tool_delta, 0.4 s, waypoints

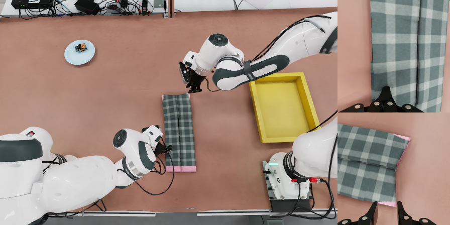R 90 941 493, -24 97 -8, -30 0 95, 30. L -23 1007 178, 48 88 2, 88 -48 3, 0. Camera 1028, -2 93 36, 100 2 0

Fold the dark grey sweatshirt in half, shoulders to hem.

R498502503500500500500 L499495501501500500501
